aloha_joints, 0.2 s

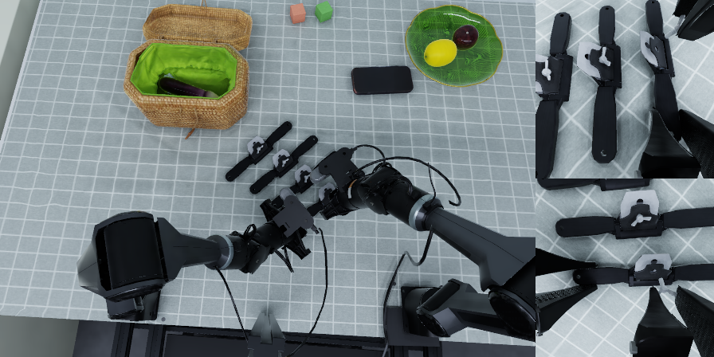R joints 38 89 -42 -1 36 0, 221 -120 56, 20 13 -97, 63 -78 3, 22. L joints -71 104 -34 -45 -23 26, 174 -37 16, 44 -52 -73, -76 -65 0, 24. Camera -4 32 878, 30 1 -95, 5 -100 0
[-1.241, 1.814, -0.597, -0.788, -0.405, 0.460, 0.24, 0.670, 1.553, -0.738, -0.019, 0.630, 0.002, 0.22]

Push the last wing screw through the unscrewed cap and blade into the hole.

[-1.241, 1.814, -0.597, -0.788, -0.405, 0.460, 0.01, 0.683, 1.594, -0.754, -0.008, 0.600, 0.006, 0.17]
